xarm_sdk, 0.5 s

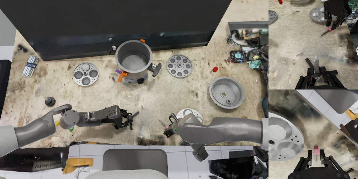R 269 -148 22, 14 12 -98, -67 74 -1, 19. L 315 22 24, 12 -86 -50, -99 -14 1, 24. Camera 146 0 849, 34 0 -94, 0 -100 0
right.set_servo_cartesian([269.2, -147.8, 22.3, -179.7, 10.4, -137.6])
right.set_gripper_position(218)
left.set_servo_cartesian([314.5, 22.1, 24.3, 179.3, -60.1, -81.1])
left.set_gripper_position(278)

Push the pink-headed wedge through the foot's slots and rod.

right.set_servo_cartesian([267.8, -146.9, 12.7, -179.7, 10.4, -137.4])
left.set_servo_cartesian([314.5, 22.2, 24.3, 179.3, -60.1, -81.1])
left.set_gripper_position(0)
